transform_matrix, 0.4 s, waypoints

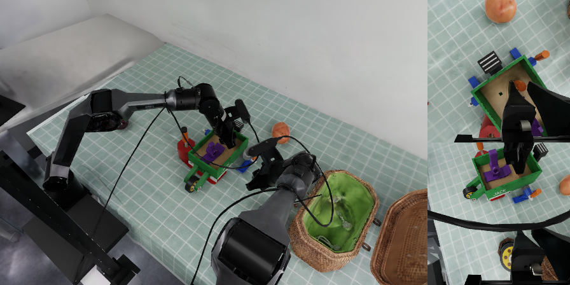R 343 -178 138, 19 46 -87, 93 -37 1, 27. L 424 -21 105, 29 -20 -94, -60 -80 -1, 30. Camera -67 -331 826, 49 38 -79, 61 -79 -1
right matrix: 0.321 0.928 0.191 0.343 0.805 -0.373 0.460 -0.178 0.498 0.006 -0.867 0.138; gripper: 0.027
left matrix: 0.746 -0.602 0.285 0.424 -0.567 -0.799 -0.203 -0.021 0.350 -0.010 -0.937 0.105; gripper: 0.030

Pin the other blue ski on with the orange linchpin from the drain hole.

right matrix: 0.321 0.928 0.191 0.343 0.806 -0.373 0.460 -0.178 0.498 0.006 -0.867 0.138; gripper: 0.028
left matrix: 0.751 -0.597 0.282 0.424 -0.563 -0.802 -0.199 -0.018 0.345 -0.009 -0.939 0.101; gripper: 0.029
